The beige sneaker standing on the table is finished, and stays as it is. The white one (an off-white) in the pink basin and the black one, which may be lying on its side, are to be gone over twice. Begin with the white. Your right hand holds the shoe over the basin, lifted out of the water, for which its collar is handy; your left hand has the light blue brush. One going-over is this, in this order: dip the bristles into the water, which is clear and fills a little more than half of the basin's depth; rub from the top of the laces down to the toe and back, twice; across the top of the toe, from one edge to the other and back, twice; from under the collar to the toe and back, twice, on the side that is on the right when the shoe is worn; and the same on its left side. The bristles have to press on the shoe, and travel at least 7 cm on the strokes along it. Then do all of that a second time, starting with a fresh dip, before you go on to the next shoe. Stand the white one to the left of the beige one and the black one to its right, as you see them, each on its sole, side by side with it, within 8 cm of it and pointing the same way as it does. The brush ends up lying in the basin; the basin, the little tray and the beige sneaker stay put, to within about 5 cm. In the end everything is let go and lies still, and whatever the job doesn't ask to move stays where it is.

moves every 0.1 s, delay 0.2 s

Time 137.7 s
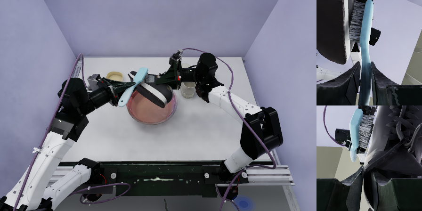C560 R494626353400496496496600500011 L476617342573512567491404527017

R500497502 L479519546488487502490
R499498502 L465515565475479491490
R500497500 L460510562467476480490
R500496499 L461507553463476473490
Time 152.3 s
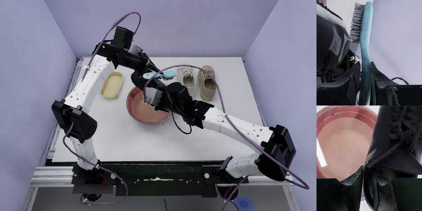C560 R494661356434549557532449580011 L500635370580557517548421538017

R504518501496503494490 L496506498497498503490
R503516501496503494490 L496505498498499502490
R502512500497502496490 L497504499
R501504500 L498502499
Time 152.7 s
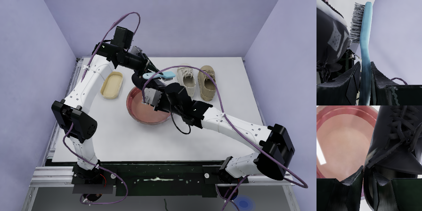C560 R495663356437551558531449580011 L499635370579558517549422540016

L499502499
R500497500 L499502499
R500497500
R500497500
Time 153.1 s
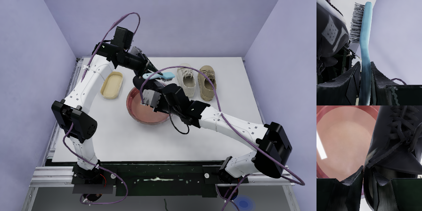C560 R495666356439555557530449581011 L499636369579559517549423541016

R500497500
R500497500
R500497500
R500497500 L500498499
R500497500 L500497499
R500497500 L500497499
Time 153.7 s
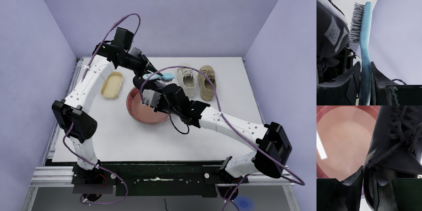C560 R495666356439555557530449581011 L499637369579560516549424542016

R500497500 L500509497496501501490
R500497500 L499520495491503503490
R500496501503498499490 L494523493493504504490
R500496502505496496490 L490525491495506505490
R500496501504497497490 L480520503496500503490
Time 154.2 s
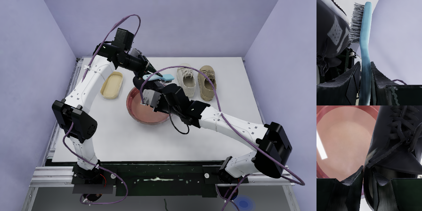C560 R495666356439555557530449581011 L499638368578561515550425543016

R500497501503498499490 L470512515496494501490
R499498498496505506490 L454506536488480498490
R498500497489511512490 L441505553481469498490
R497501494483517518490 L449514555471464497490
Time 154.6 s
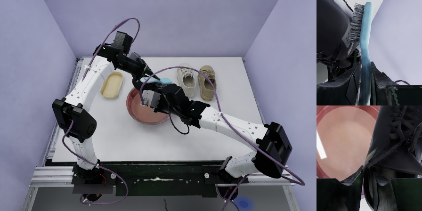C560 R495666355439555556529449581011 L495642369577562512551427546016

R497501494478522522490 L465523551464464496490
R499499498489513512490 L496518524479484498490
R502496504501503501490 L517508500497503501490
R504494508512494492490 L537497471512520504490
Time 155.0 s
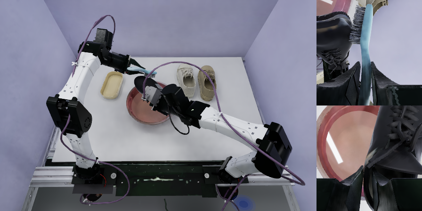C560 R494667353438556555544467583011 L479644384574563523529439573017

R504491511518489487490 L552493451518530504490
R504489513521487486490 L550493444520533504490
R502487514522486486490 L538493445519531504490
R502489511517490490490 L502492474515516503490
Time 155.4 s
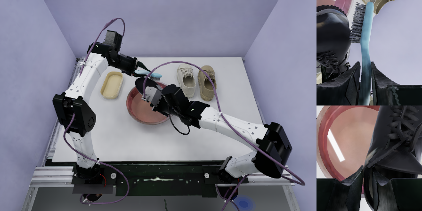C560 R495668353439557555540463584011 L490646378575564516540436565017

R502492508512494493490 L474491503510502502490
R501496503501503502490 L452494532497483499490
R499498499491511511490 L440497549485469497490
R498499497484517518490 L450507551473464496490
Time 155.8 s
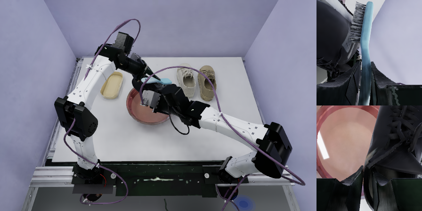C560 R494666355438556555529450582011 L495643370577563511551429548017

R497500496479522522490 L464516548465464495490
R499498500490513512490 L497513522480485497490
R502496504502502501490 L519507500497504501490
R504495508511495493490 L539497470510520503490
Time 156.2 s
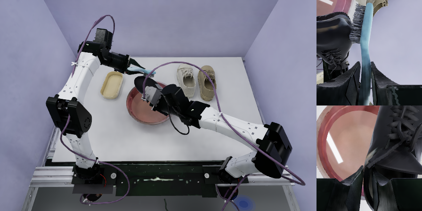C560 R494667353438556555544466583011 L479644384574563524529439573017

R504492510516490489490 L553491450517529503490
R503492510514492491490 L553496445512528503490
R501491509512494494490 L544499447506522502490
R502492509511495494490 L521492469509515501490
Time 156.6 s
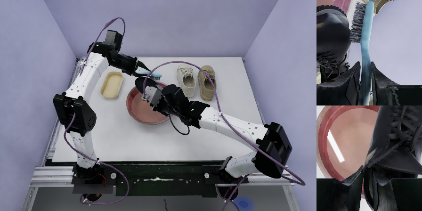C560 R494668353439557555541464583011 L490646378575564516540436566017

R502493508512494492490 L504486487514511500490
R502494507510495494490 L497481500514507499490
R501494506508496496490 L497479502512505498490
R497494503501499503490 L495473509510501496490
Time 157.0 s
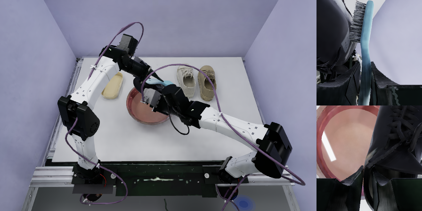C560 R494667354439556556535456583011 L500645368577564507551433553017

R493495499495501509490 L494472514509498495490
R487492497487503519490 L487472521508495493490
R482488497480505528490 L481473528507492492490
R478483497475506534490 L475472529506489491490
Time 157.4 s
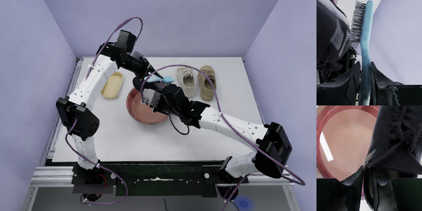C560 R494666354438555555535456583011 L499640369578562511550427547017

R476479497471506537490 L472468526507488490490
R475475496469505539490 L472463516508488490490
R474472494467503539490 L472461505509488490490
R475469494465500539490 L474458493510489490490
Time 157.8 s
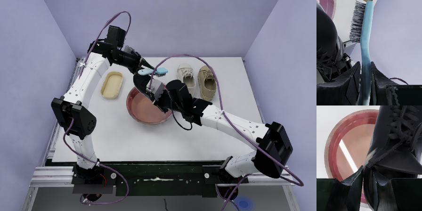C560 R490663354428548550551487585011 L491637378579558523542424549017

R476467493464498538490 L475457486512489491490
R479465493463495537490 L477457479514489491490
R482464492462493535490 L478458475515488491490
R486463491460490533490 L479460469516488492490
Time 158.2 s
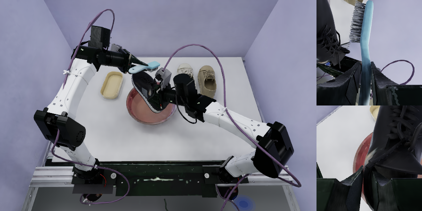C560 R486654354416534542552532579011 L483628375579550536531418548017

R491462490459488531490 L481461467518487492490
R497460490458485529490 L483465464519487492490
R503460489457483527490 L485469463519487491490
R510461489456481524490 L490475465518489490490
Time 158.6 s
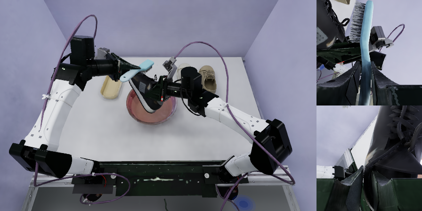C560 R484644353407518531534572560011 L477618360578539549520410539017

R516463489455479521490 L495478467518491489490
R521468493459479516491 L501486474515494489490
R524473498463480512491 L506491479513497489490
R521483502474485508491 L507494491510498491490
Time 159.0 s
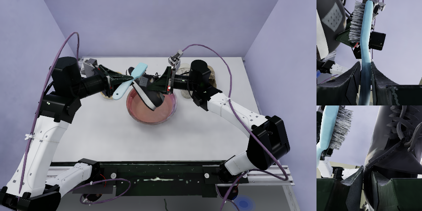C560 R487631352401502516507595530011 L474612345575523561510404525016

R517492504482489505491 L507495499508499493490
R509502502488492502491 L505493506506498495490
R503508503491495499491 L503491508505498496490
R500512504492497498491 L502492510503497497490
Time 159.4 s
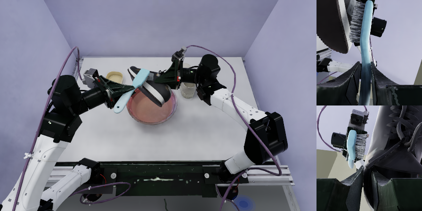C560 R494622352400493504494599510011 L475613337578513562503402517016

R499513507493498497491 L501493510503498498490
R499514508493499497491 L501495510502498499490
R499514508494499497491 L501496509502498499490
R499515508493500497491 L501496507
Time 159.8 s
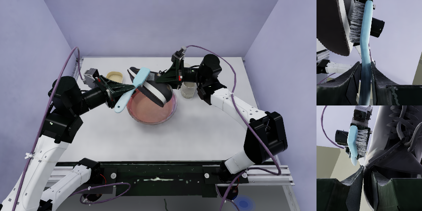C560 R494621351400492501492599508011 L476612337578510562501401516016

R500512506494500498491 L501497506
R500507503496500499491 L500497502
R500503500 L500497500
R500502499 L500498499
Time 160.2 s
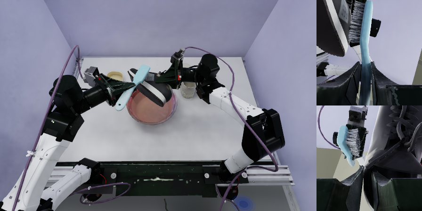C560 R494624353400494501494600504011 L476611339577509564500401514016

R500502499
R500502499 L500498499
R500502499 L500498499
R500502499 L500498499
R500502499 L500498499
R500502499 L500498499
R500502499 L500498499
R500502499 L500498499
R500502499
R500502499 L504508496499501501490
L508518493497502502490
L508526493498503505490
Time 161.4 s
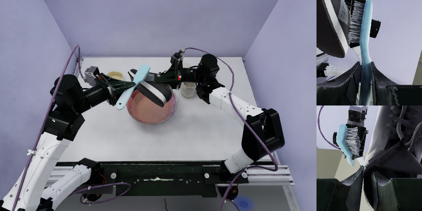C560 R494625353400494501494600502011 L476612340576509564500401515016

L504534497499502507490
L495533515495496506490
L488530530492492505490
L475523552482484496490
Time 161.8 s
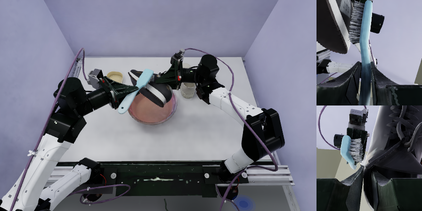C560 R494625353400494501494600502011 L479615337579511561502401515016

L462520570472477488490
L460515565466475479490
R500497499 L462511552464476473490
R500496499 L485504515481489485490
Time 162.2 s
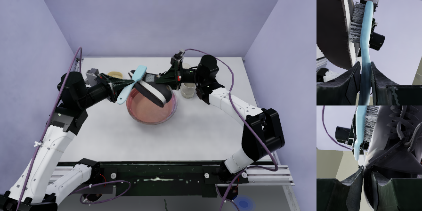C560 R494626353400495501495600501011 L472620351570518570495405530017

R500495498 L501496488499500499490
R500496499 L521495458515512510490
R500496500 L533494436525520516490
R500497500 L534501435527522519490
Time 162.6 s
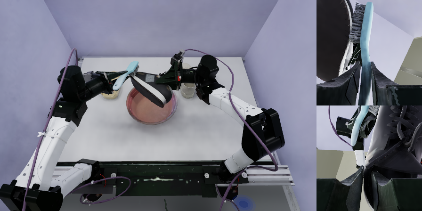C560 R494626353400494501494600501011 L467621358564521574478413543017

R500498500 L527512448526519520490
R500498500 L509524490513507517490
R500498500 L495532521501498513490
R500498500 L477532552483486501490
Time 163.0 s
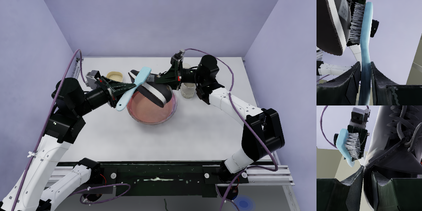C560 R494625353400494500494600502011 L477613338577509563497402518017

R500498500 L464526570471478490490
R500498500 L461517562465477479490
R500498500 L463509548464477473490
R500497500 L484503513481489485490
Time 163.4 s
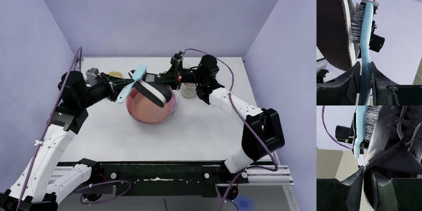C560 R494626353400494501494600501011 L472620352569518570495405530017

R500497499 L502496487499500498490
R500497500 L521494457514512509490
R500497500 L533493436523520514490
R500498500 L533499437519520512490
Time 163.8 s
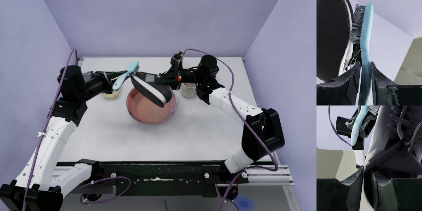C560 R494626353400494501494600501011 L467620358563521574478413543017

L527510450512517509490
L515514477509510510490
L507515492510505512490
L499505503510501510490
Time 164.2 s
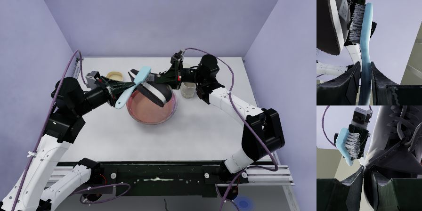C560 R494625353400494501494600502011 L476612339576509565490404525017

L495493505509498507490
L495492505506498504490
L495493503505498503490
L496501503502499503490
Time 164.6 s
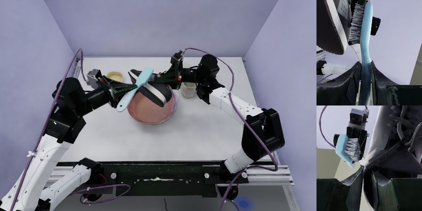C560 R494625353400494500494600502011 L478611338577508563498401516017

L496504503501499503490
L496504503
L497503502
L498503502
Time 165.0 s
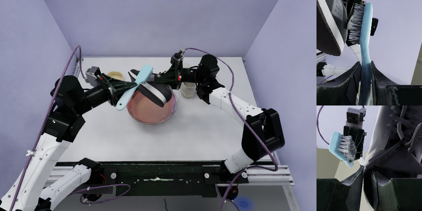C560 R494625353400494500494600502011 L478610339577508564499401514016

L499502500
hold
hold
hold
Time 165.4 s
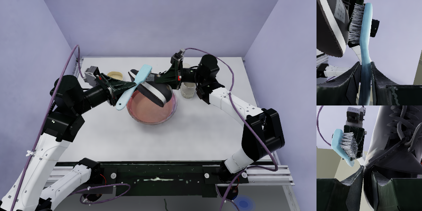C560 R494625353400494500494600502011 L477611339576509564500401513016

hold
hold
hold
hold
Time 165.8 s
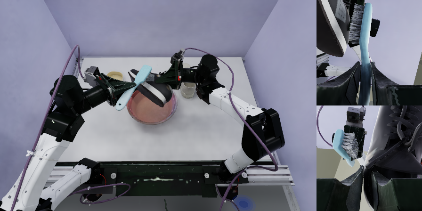C560 R494625353400494500494600502011 L477611339576509564501401513017

R501505509504504499491 L498501505504497504490
R501510517508508498491 L495504510508495508490
R508519537515516494490 L492509521514492516490
R516526557520524491491 L489515530518489523490
R533528575525531486491 L490525536518489529490
R546529585527535483491 L492533538517489533490
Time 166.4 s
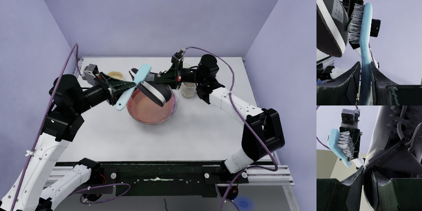C560 R495627356400496505496600509011 L476611341575509566508400505016

R559527584528536479491 L497541534515492535490
R568526579527535477491 L503545531514494536490
R576523570526533474491 L508547524513498536490
R582517562525531472491 L511547522512500536490
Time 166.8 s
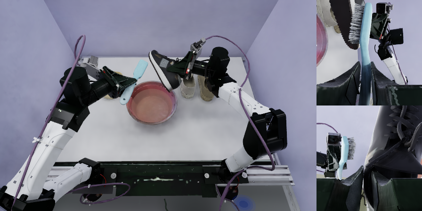C560 R509631378407503538516594531011 L475621352564521574536407494016

R587514552523529469491 L511549521511501536490
R590511545522528467491 L511551520511502536490
R591514536518525465491 L512551518511503536490
R593515529515524464491 L512551517511504536490
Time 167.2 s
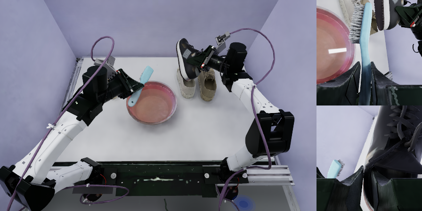C560 R535636396427514567549580536011 L480636358558535573564425485016

R590522522510520463491 L511550517510505536490
R588528518506518463491 L511549517510505535490
R580540512499514465491 L509543517511506532490
R573552510494511467491 L508536517511506530490
